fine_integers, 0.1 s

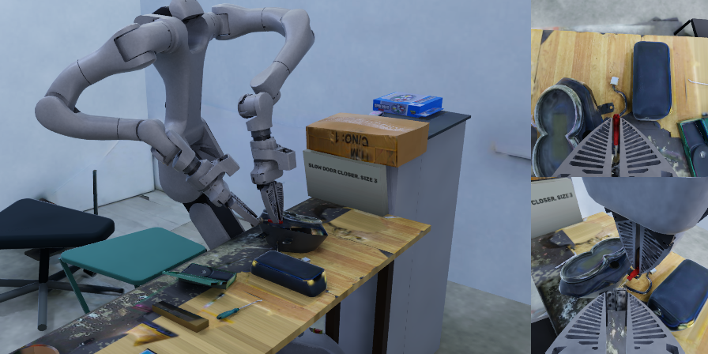R 277 -136 117, 60 36 -71, 51 -86 0, 32. L 354 -141 134, 21 -6 -98, -28 -96 0, 9. Camera 882 -1666 849, -33 88 -34, 94 35 0
27674,-13563,11680,-26375,-7161,-10815,3181,35437,-14093,13373,30621,-4455,3403,862

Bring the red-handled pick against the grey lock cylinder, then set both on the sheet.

27757,-13487,11942,-26365,-7169,-10846,0,36462,-14342,13380,30495,-4564,3550,0
